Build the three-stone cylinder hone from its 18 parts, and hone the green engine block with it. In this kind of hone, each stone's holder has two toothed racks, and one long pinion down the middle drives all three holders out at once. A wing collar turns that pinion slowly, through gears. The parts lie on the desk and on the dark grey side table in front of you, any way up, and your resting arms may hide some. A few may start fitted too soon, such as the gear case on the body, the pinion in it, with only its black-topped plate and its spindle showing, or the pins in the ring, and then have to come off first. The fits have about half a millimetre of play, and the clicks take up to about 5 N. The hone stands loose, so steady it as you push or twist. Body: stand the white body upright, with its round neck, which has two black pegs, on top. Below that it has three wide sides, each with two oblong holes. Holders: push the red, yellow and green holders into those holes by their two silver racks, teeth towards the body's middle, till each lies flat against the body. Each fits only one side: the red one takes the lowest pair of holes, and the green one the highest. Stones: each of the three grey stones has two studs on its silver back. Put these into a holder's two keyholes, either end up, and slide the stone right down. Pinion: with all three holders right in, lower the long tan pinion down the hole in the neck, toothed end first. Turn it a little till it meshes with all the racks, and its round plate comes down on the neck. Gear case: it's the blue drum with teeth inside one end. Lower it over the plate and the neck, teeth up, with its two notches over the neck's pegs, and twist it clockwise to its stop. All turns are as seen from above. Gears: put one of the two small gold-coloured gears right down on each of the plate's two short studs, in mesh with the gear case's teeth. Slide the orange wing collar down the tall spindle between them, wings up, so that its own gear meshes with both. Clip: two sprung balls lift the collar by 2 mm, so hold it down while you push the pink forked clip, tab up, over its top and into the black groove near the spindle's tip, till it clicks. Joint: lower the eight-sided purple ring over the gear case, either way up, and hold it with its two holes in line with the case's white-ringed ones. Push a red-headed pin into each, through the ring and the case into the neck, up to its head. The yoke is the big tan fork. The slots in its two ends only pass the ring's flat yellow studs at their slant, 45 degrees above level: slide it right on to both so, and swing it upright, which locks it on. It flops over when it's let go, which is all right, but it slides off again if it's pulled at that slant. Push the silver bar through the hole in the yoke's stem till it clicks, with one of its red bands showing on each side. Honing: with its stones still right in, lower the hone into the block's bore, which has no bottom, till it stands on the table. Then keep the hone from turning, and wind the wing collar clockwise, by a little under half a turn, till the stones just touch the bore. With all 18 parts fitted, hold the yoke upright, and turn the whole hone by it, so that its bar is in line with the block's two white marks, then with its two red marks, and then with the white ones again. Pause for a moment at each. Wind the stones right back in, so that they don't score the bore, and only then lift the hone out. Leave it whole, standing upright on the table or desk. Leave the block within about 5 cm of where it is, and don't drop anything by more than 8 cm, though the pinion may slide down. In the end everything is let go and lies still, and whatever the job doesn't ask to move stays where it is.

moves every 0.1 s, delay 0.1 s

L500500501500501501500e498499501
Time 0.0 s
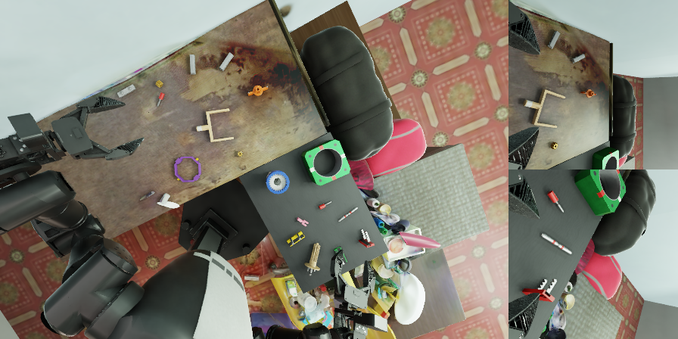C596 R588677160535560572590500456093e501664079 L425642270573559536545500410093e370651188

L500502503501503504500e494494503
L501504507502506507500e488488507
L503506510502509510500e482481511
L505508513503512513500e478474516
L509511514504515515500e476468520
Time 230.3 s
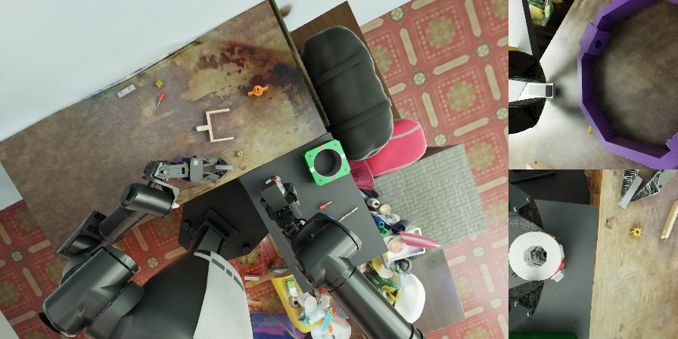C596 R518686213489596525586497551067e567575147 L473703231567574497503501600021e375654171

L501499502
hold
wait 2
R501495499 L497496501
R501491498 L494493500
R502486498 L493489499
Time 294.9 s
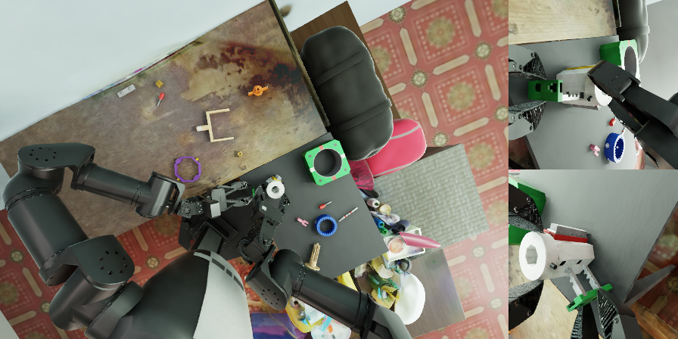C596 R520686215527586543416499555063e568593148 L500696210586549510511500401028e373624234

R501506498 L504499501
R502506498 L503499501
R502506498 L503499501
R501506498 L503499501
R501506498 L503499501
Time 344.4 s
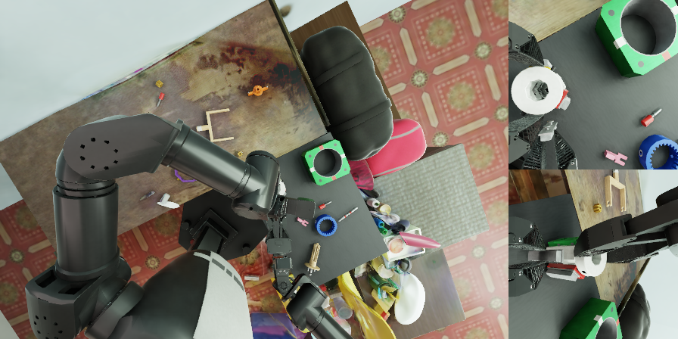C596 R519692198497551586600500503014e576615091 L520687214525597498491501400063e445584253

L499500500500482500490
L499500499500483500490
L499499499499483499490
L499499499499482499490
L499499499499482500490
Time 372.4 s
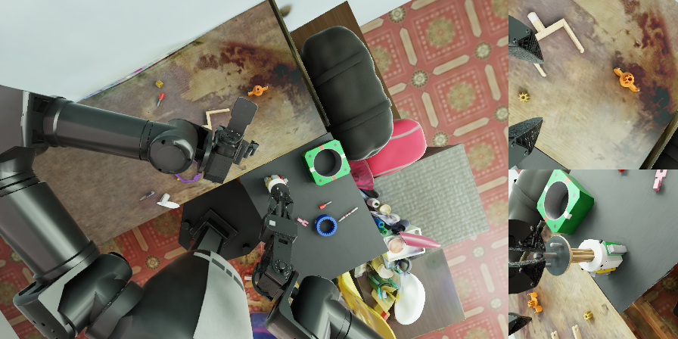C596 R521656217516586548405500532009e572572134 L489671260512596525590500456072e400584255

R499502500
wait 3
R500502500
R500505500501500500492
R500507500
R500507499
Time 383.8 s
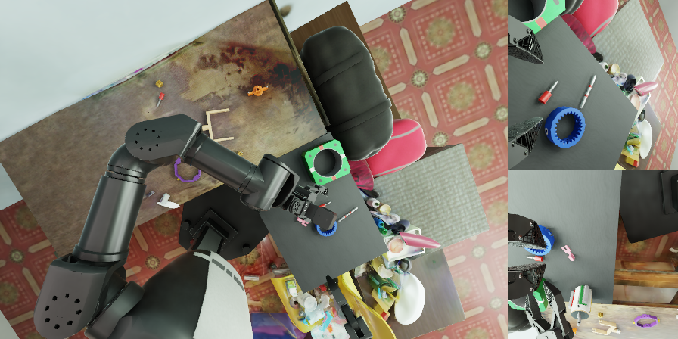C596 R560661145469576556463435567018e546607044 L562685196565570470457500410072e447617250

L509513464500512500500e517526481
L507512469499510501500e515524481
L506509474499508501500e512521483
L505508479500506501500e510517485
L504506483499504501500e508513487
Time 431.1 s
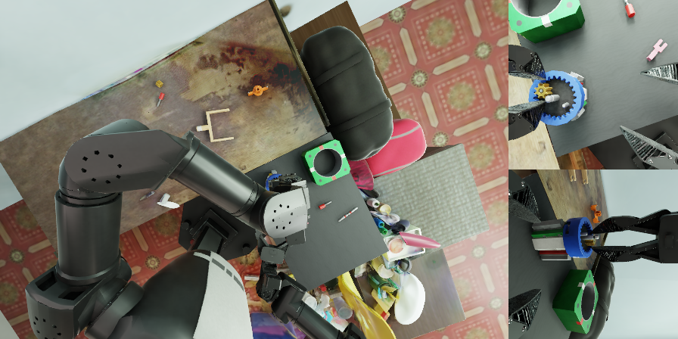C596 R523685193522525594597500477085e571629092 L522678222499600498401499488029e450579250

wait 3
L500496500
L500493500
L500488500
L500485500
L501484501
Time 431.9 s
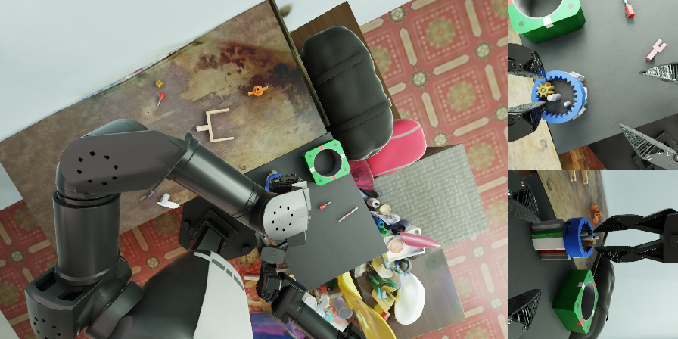C596 R523685193522525594597500477085e571629092 L522675222499600498401499488030e450578250

L500483500
L500488500
L501492500500500499507
L500493500500500500507
L500494500500500500505
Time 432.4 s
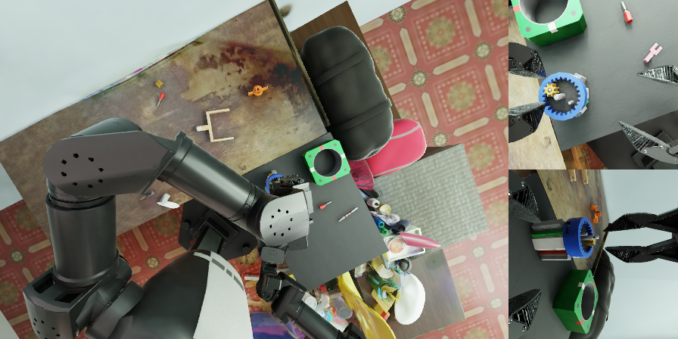C596 R523685193522525594597500477085e571629092 L522670222500600498401499488033e449576250

L501496500
L500498500
L500498500
L500498500
L500498500
L500498500
L498500508501498500500e496500501
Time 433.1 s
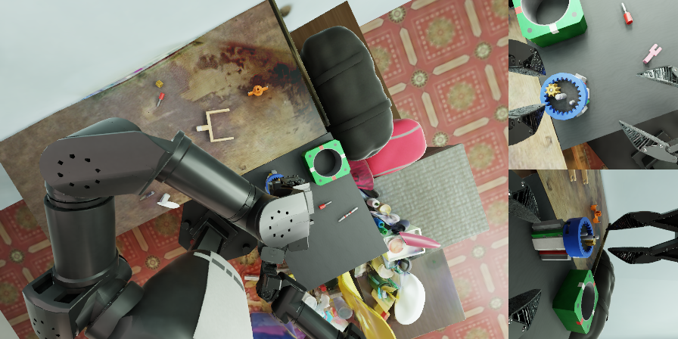C596 R523685193522525594597500477085e571629092 L522669222500600499401499488036e447575250

L491503532504495500500e487500505
L479506565509490500500e473501510
L462509592513485501500e460502512
L443512608514481503500e449504513
L422514613515479505500e440508510
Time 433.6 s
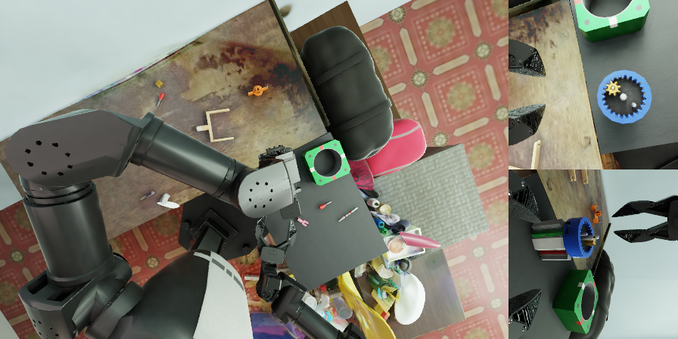C596 R523685193522525594597500477085e571629092 L512671251499599513404503473036e435576254

L402516610515478506500e433512506
L386519595513478507500e430515501
L376523576511478508500e430519495
L376527553509479509500e435522489
L383530531506482508500e441524485
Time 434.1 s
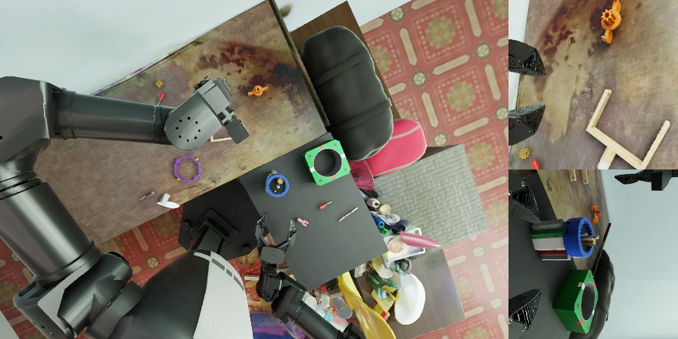C596 R523685193522525594597500477085e571629092 L461679301480592535419505441036e403583255

L398531513503485507500e449524482
L416529501501488506500e459522482
L439523495500491505500e471518485
L464515495500495503500e483511491
L485507497e493504496
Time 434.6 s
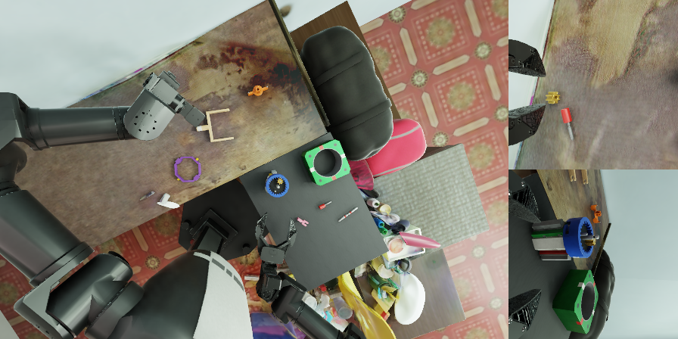C596 R523685193522525594597500477085e571629092 L419692306463587534433500426036e382593248

L496502499
hold
hold
hold
L497505503
L494510505
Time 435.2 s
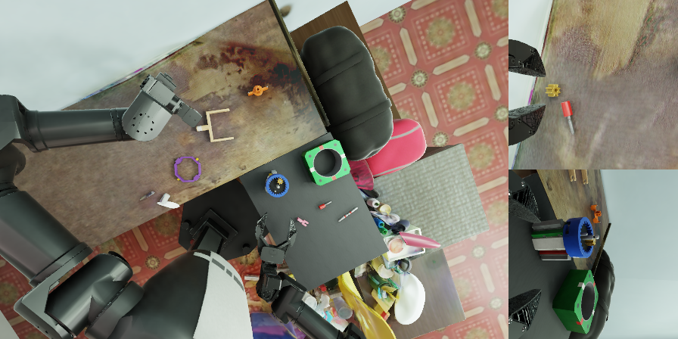C596 R523685193522525594597500477085e571629092 L417693306463587533434500425036e380594247

L491512505
L492512505
L494510505499500500500
L495509504
L496509505
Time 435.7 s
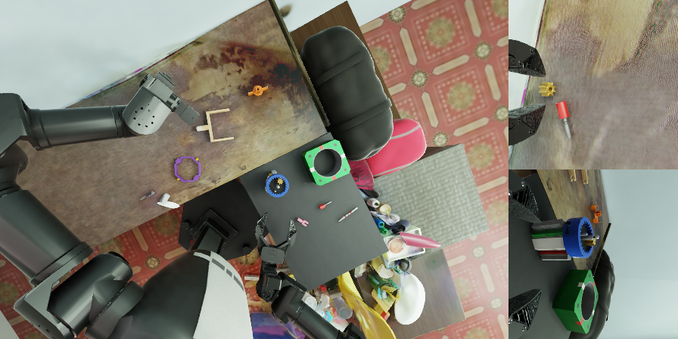C596 R523685193522525594597500477085e571629092 L413699308463587533434500425036e381594247

L496508503
L496507503
L497507504
L498505503
L499502501500500500464
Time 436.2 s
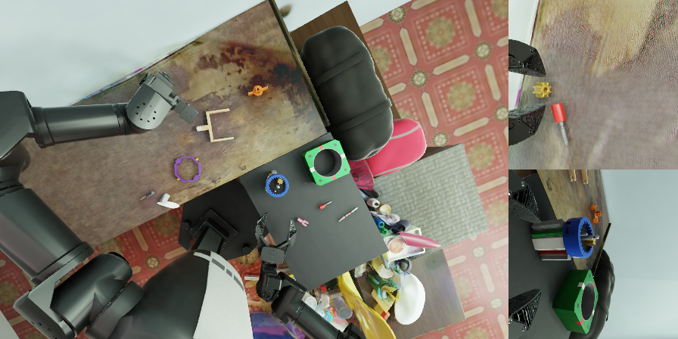C596 R523685193522525594597500477085e571629092 L411702310463587532434500425036e383595248

L501501501500500500464
L501500501500500500474
L500500500500500500480
L500500500500500500480
L500500500500500500480
L500494500
L500488500
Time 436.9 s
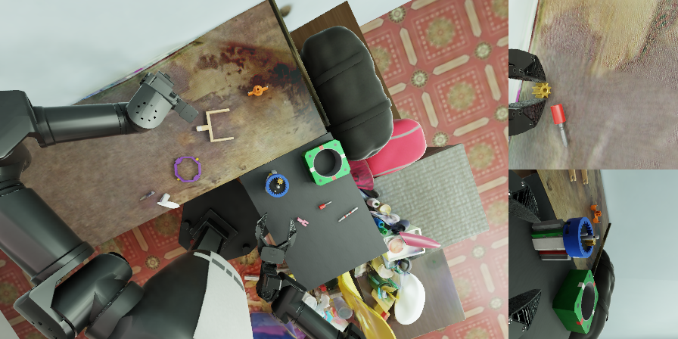C596 R523685193522525594597500477085e571629092 L412702310463587533434500425021e383595248

L500491500
L500491500
L499488499
L500486500
L500492499
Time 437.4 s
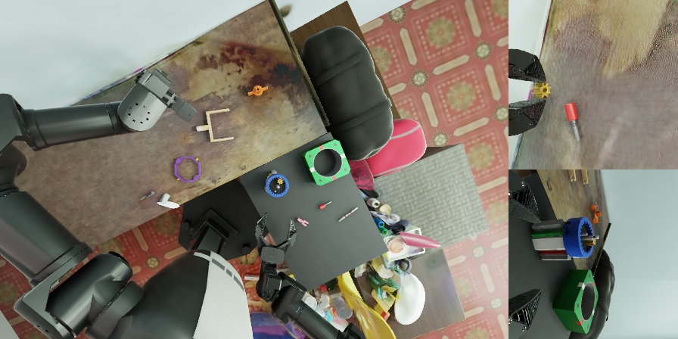C596 R523685193522525594597500477085e571629092 L411696310463587533434499425021e379595246

L500498500
hold
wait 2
L504499496499499497490
L508497492498498494490
L511495490498497493490
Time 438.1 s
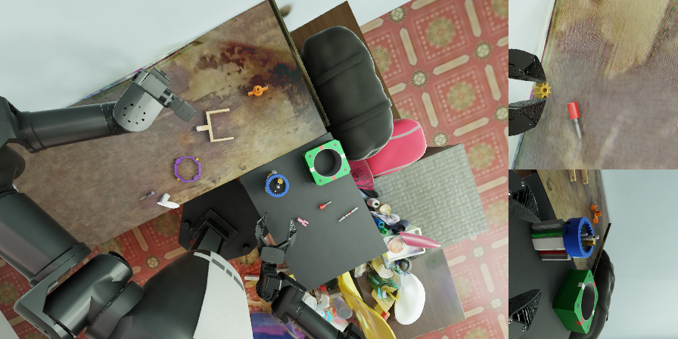C596 R523685193522525594597500477085e571629092 L412695309465588531434500425021e377596245

L509495494499498495490
L509496494499498495490
L510495492499497494490
L512494491498497494490
L512494491498497493490
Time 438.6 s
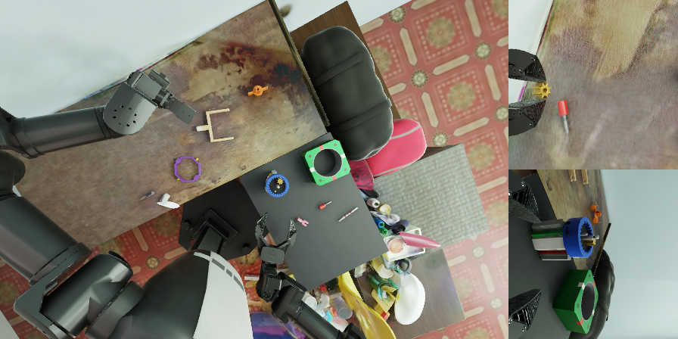C596 R523685193522525594597500477085e571629092 L417693304472592527438504422021e373598242

L510494493499498494490
L510495492499498494490
L512495492498497493490
L512495491498497493490
L512494492499497493490
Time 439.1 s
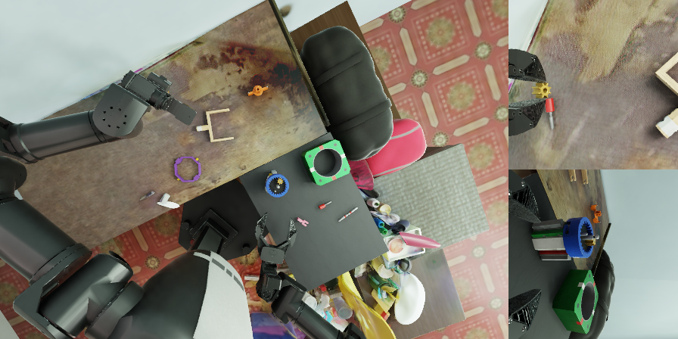C596 R523685193522525594597500477085e571629092 L422691300481596523442508419021e370601239

L512494490498497493490
L508495494499498495490
L508496494499498495490
L510497491498497494490
L512496491498497493490
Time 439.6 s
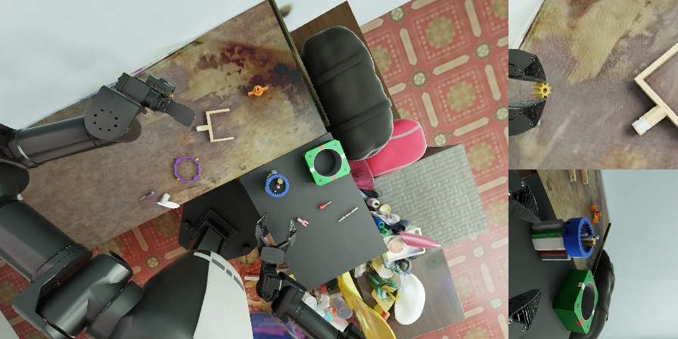C596 R523685193522525594597500477085e571629092 L426690295490598519447511416021e367604236

L513495492499497493490
L512495491499497493490
L508497495499499495490
L508498495499498495490
L510498493499497494490
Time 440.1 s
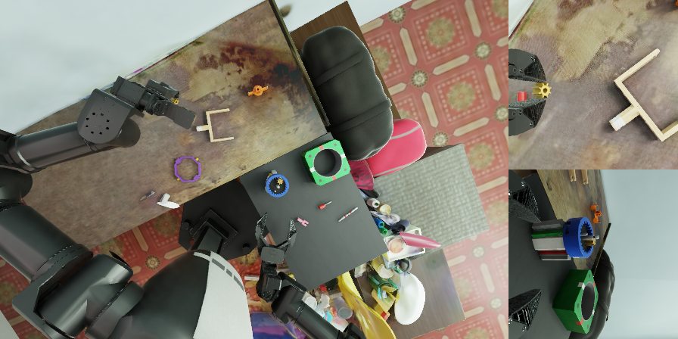C596 R523685193522525594597500477085e571629092 L431689291499599515452513413021e365607233

L512498491498497493490
L512498491498497493490
L512497491499497493490
L508498494499498495490
L508498495499498495490
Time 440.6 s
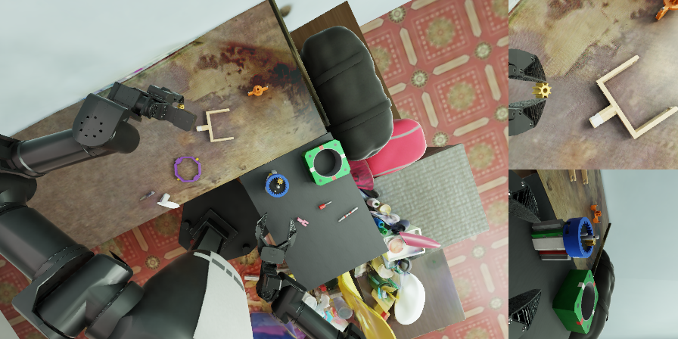C596 R523685193522525594597500477085e571629092 L436688286510599512458515411021e364611230

L511498494499498494490
L512498491498497493490
L512499490498497493490
L512499490498497493490
L507500494499498496490
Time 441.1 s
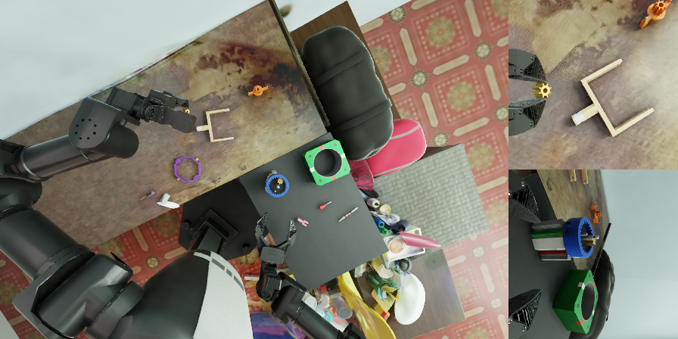C596 R523685193522525594597500477085e571629092 L442688282520598510464516408021e362615227

L507500494499498496490
L510499491498498494490
L512499489498497493490
L512499491498497493490
L512499490498497493490
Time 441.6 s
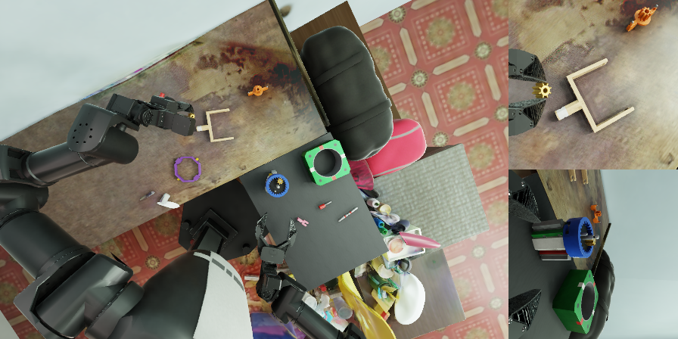C596 R523685193522525594597500477085e571629092 L446688278529596507469517406021e362620223

L507500494499498495490
L507500493499498495490
L510499492498498494490
L512498490498497493490
L512498491499497493490
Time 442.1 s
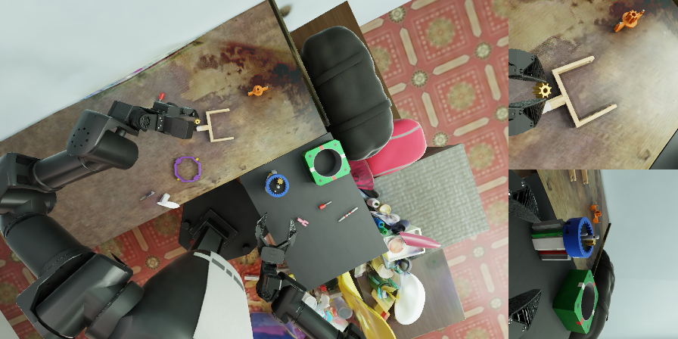C596 R523685193522525594597500477085e571629092 L451688273538592506475516405021e361625219

L512500489498497493490
L507500494498498496490
L507500494498498496490
L510499492498498494490
L512500489498497493490
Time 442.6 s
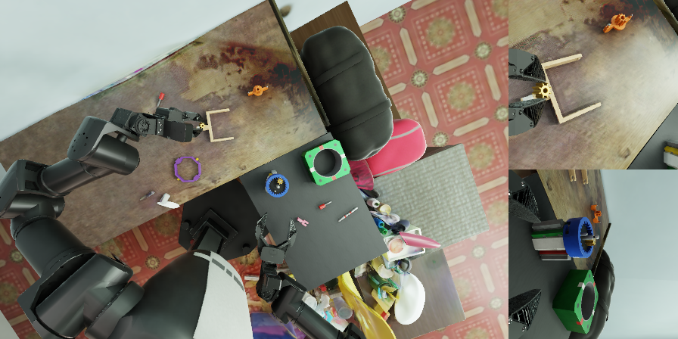C596 R523685193522525594597500477085e571629092 L455688269546588505481515403021e361630214

L512499490498497493490
L512499489498497493490
L507499494499498496490
L507501493499499496490
L510501492498498494490
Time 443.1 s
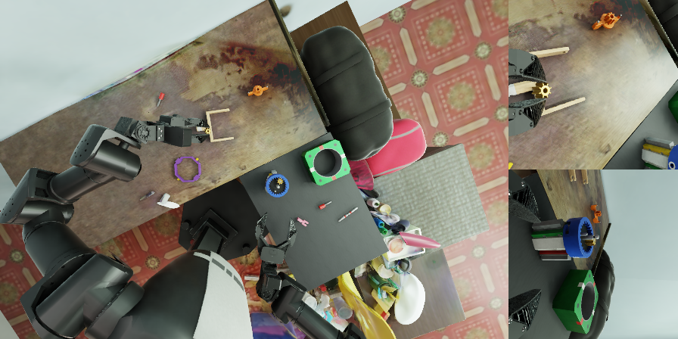C596 R523685193522525594597500477085e571629092 L460688265555583505486514402021e362636208

L512502488497497493490
L512502489498497493490
L512501489498497493490
L507501493498498495490
L507503493498498495490
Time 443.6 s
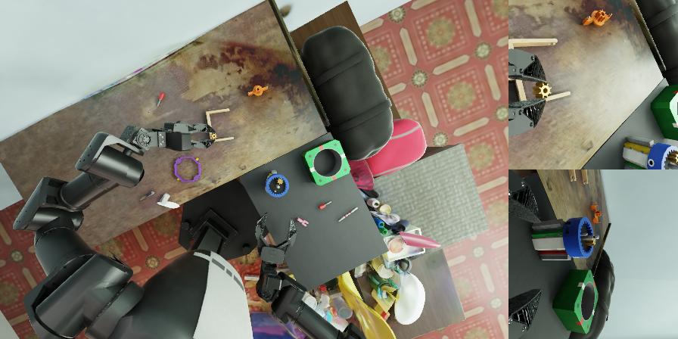C596 R523685193522525594597500477085e571629092 L465688260564577504493512401021e364642201

L508504492498498495490
L510506489498497494490
L510505489498497494490
L510505488497497494490
L508503492498498495490
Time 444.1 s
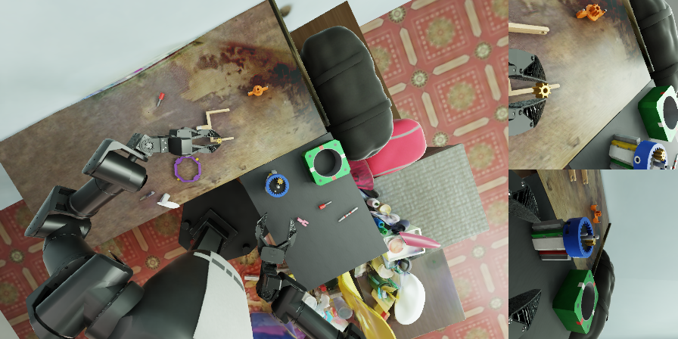C596 R523685193522525594597500477085e571629092 L470690256571570505498509400021e365646193

L508504492498498495490
L508506491498498494490
L509507489497498494490
L509508490497497494490
L510507490498497494490
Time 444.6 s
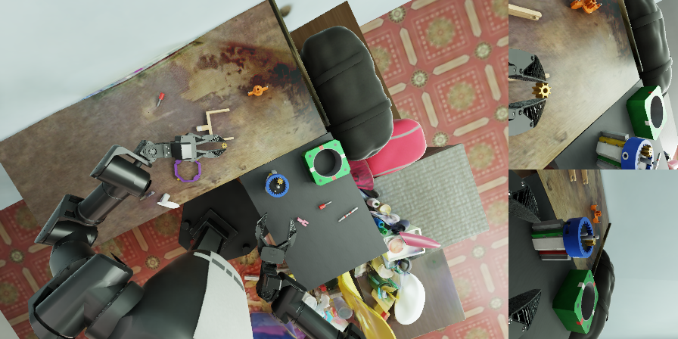C596 R523685193522525594597500477085e571629092 L475692252578563506502506400021e368649186

L507506491498498496490
L506506493498498497490
L506506494498498496490
L506507493498498496490
L504507494498498497490
